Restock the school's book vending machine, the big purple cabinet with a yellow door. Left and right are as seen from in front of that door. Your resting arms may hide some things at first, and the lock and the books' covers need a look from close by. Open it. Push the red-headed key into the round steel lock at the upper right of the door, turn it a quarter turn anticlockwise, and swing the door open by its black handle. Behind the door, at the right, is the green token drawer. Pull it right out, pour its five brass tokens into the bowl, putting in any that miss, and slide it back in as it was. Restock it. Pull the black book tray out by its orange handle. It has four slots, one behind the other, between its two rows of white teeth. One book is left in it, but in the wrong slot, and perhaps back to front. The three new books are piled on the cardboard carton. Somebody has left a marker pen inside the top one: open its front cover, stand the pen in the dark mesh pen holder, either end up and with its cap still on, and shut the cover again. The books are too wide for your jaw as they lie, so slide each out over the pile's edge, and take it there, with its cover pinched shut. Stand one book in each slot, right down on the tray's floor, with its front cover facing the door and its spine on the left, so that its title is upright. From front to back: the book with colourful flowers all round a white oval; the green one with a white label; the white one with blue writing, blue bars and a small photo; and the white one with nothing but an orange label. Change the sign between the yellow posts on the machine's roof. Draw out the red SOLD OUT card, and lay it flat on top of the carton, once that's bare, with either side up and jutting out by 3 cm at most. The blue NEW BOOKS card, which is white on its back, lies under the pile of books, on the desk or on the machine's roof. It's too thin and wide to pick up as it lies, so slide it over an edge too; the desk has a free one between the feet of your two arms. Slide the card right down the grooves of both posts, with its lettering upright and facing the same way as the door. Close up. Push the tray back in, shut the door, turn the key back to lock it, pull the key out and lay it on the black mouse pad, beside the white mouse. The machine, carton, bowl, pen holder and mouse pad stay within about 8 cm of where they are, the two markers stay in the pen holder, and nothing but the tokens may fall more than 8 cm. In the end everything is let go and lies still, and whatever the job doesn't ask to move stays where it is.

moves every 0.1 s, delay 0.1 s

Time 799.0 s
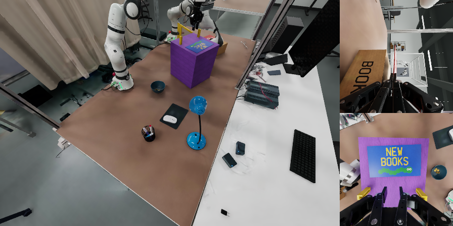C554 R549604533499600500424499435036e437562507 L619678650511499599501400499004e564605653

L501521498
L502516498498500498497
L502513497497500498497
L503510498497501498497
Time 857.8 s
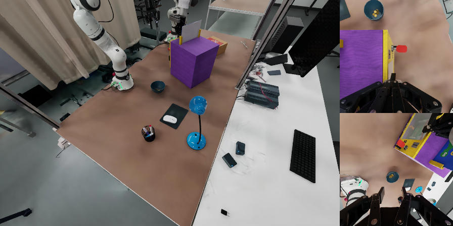C554 R466604541518587455593469478050e377544482 L517635564488599491437499578000e527549688

R520520506477449511500 L502499498
R525521508477450512500 L502499498
R529520510480456512500 L502499498
R532519510483462511500 L502499498
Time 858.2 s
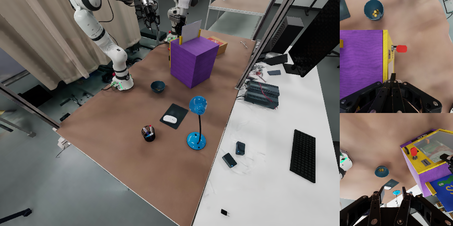C554 R468612543531580449593484532050e378544482 L517635564488599491437499578000e527549688

R530514509487472508500 L502499498
R527508507491479505500 L502499498
R520502506494487502500 L502499498
R516497505497493500500 L502499498
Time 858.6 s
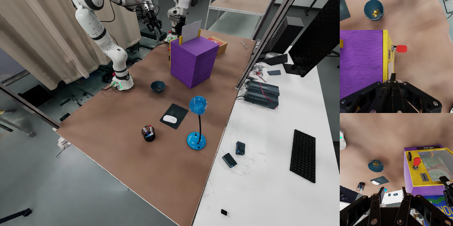C554 R473618545537578449581500558050e380544483 L517635564488599491437499578000e527549688

R513494504498496498500 L502499498
R513493504499497497500 L502499498
R513493504499498497500 L502499498
R513493504499498497500 L502499498
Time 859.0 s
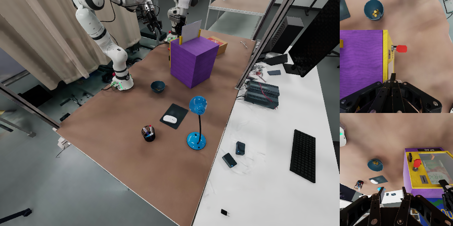C554 R474619545537578449579502561050e381544484 L517635564488599491437499578000e527549688

R511494503499499497500 L502499498
R508495503 L502499498
R504496504 L502499498
R502497503 L502499498
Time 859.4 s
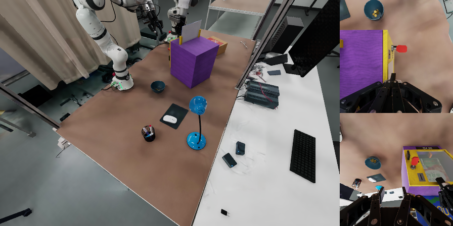C554 R477618545540576449578501563050e382544483 L517635564488599491437499578000e527549688

R501498502 L502499498
L502499498
L502499498
R498500498 L502499498
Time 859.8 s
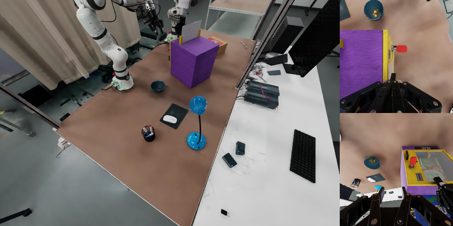C554 R477617546541576449578500563050e382543484 L517635564488599491437499578000e527549688

R498500498 L502499498
R498500498 L502499498
R498500498 L502499498
R498500498 L502499498
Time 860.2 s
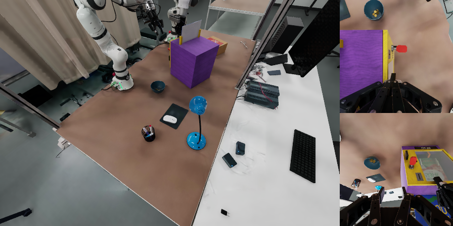C554 R477617546541576449578500562050e383543484 L517635564488599491437499578000e527549688

R498500498 L502499498
L502499498
L502499498
L502499498
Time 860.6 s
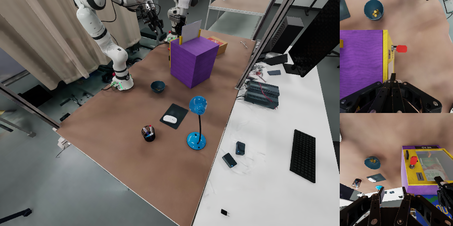C554 R477617546540576449579500562050e383543484 L517635564488599491437499578000e527549688

L502499498
R504508505 L500489503
R509516509 L498478507
R519532517 L498465516499500499540
R529546525 L498453525499500499540
R536555530 L506453540499500499540
R540559532 L515458554500500499540
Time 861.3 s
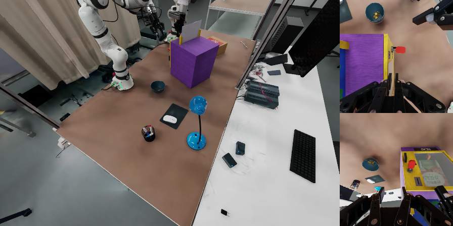C554 R480625549541575448578500562050e387543489 L516628564488599490437500577018e525548691

R539552529501500501500 L525469573501501500540
R536544527 L532478585501501500540
R529531521 L536484593501501499540
R523521517 L536485597501501499538
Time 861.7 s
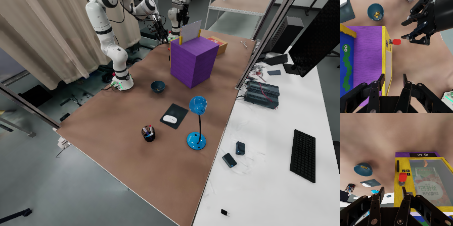C554 R488640556540575448578502562050e397544500 L524616578488599490437500577055e515544703

R517511512 L534486598500500499529
R513505508 L531486597500500500519
R510502505503499500500 L528488593499501501510
R509501503503499500500 L525489588
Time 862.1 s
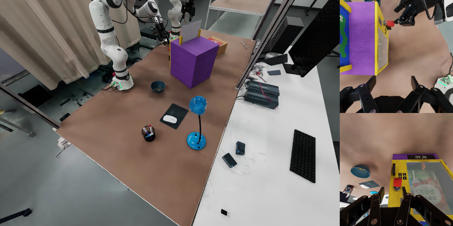C554 R491644559539575447579502562050e401546505 L538610601490599492436500577089e504544719

R511506499 L519492576498501503500
R512511495 L513495566498501503500
R512516491 L505499551498502503500
R510520489 L500502540499502503500
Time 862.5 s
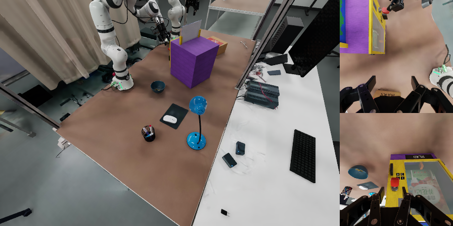C554 R494645559540576449579500562050e401546505 L547605618491599491436501577089e497546729

R508521487 L495505528499502502500
R507521487 L493507520500502502500
R505518488 L492508516500502502500
R503515490 L492508515500502502500
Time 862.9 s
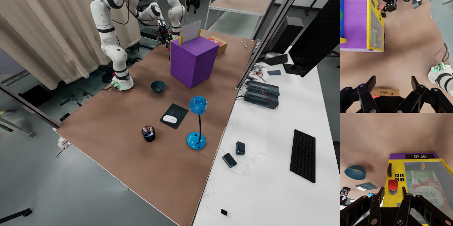C554 R498650556540576449579501562050e403546506 L549604624490599490435501576089e494548733

R501510493 L492507514500503502500
R499507495 L492507514500503502500
R498505497 L492505512
R498504497 L493503508
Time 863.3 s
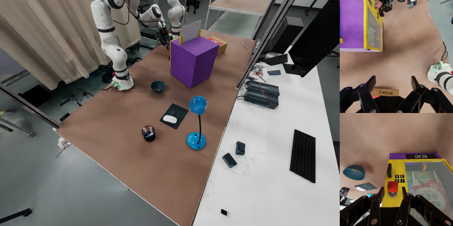C554 R499652555539576449578501562050e404547506 L549605626490599492437500578089e494548734

R498504497501499499460 L495501504
R498504497501499499460 L497500501
R498503497500500500460
R498501497500500500463 L500499498
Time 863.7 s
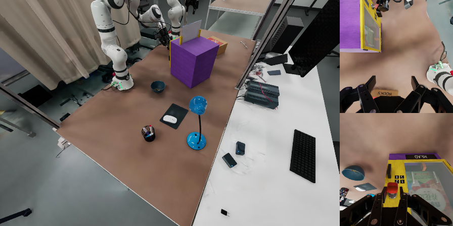C554 R498653555540576449578500562033e404547506 L547606629489599491437500578089e491550736

R499499498500500500471 L501500497
R499499498500500500471 L501500497
R499499498500500500471 L501500497
R499499498 L501500497
R499499498 L501500497
L501499497
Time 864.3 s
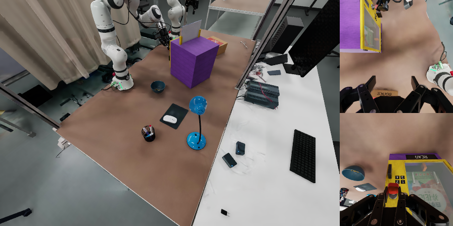C554 R498653555540576450578500562028e404547506 L547606629489599491437500578089e491550736

L501499497
L501498498
L500498498
L500498499
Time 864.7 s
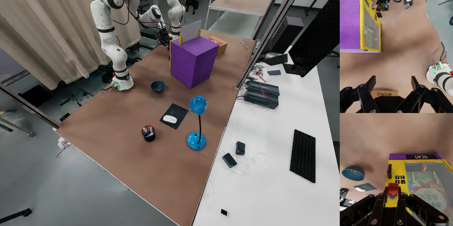C554 R498653555540576450578500562028e404546505 L547606628488599491437500578089e492549735

hold
hold
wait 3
R501500498503500496490
R502500496506500492490
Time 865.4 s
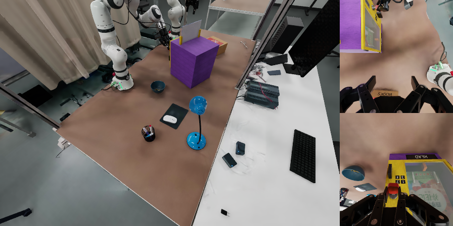C554 R498653554540576450578500562028e403546505 L547605628488599490438500578089e492549735

R503500496512500485490
R503500496517500480490
R503500496520500476490
R503500496521499475490
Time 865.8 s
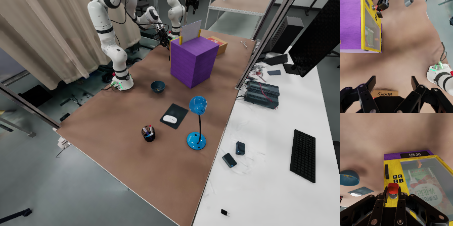C554 R498653554551575457577482561028e399545501 L547605628488599490438500578089e492549735

R503500496522499475490
R503500496522499475490
R503500496522500476490
R504500496522501476490
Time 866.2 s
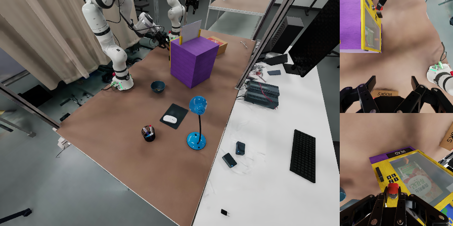C554 R498653554571565473566450555028e392543493 L547605628488599490438500578089e492549735

R504500496522501477490
R504500496522501477490
R504500497522501476490
R504500497522502476490
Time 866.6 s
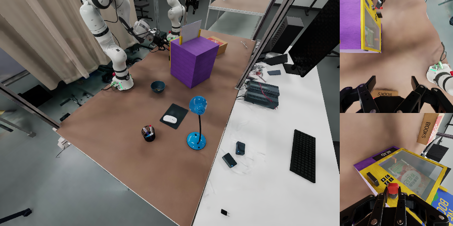C554 R498653554586549487549424543028e389543491 L547606628488599491438500578089e492549735

R505500497522503476490
R505500498522503475490
R506500499522503475490
R506500499522503474490
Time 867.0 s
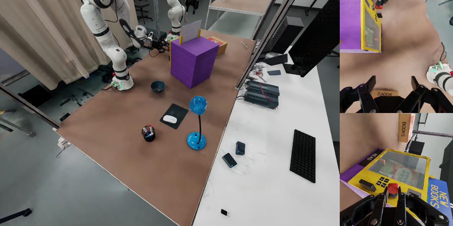C554 R498653554596528496528407524028e390543494 L547606628488599491437500578089e492549735

R507500499522502474490
R507500499521502474490
R508500500518502478490
R508500500515503481490
